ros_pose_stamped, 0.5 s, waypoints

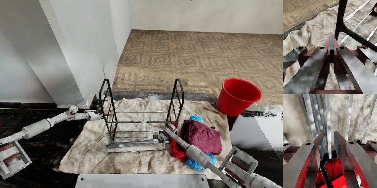R 619 -140 53, 43 -6 -90, 90 -3 43, 18. L 763 273 167, 53 -56 -63, -73 -69 0, 0. Base. Camera 113 1 1051, 71 0 -71, 0 -100 0
right_pose: {position: {x: 0.6188, y: -0.1399, z: 0.0533}, orientation: {x: 0.704, y: 0.674, z: 0.139, w: 0.175}}
right_gripper: {position: 0.0176}
left_pose: {position: {x: 0.7625, y: 0.2734, z: 0.1672}, orientation: {x: 0.830, y: -0.357, z: 0.394, w: 0.169}}
left_gripper: {position: 0.0000}
base: {forward: 0.0000, left: 0.0000, turn_left: 0.000}

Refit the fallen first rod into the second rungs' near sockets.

right_pose: {position: {x: 0.6181, y: -0.1399, z: 0.0475}, orientation: {x: 0.704, y: 0.675, z: 0.138, w: 0.174}}
right_gripper: {position: 0.0180}
left_pose: {position: {x: 0.7627, y: 0.2733, z: 0.1674}, orientation: {x: 0.830, y: -0.358, z: 0.394, w: 0.169}}
base: {forward: 0.0001, left: 0.0001, turn_left: -0.001}
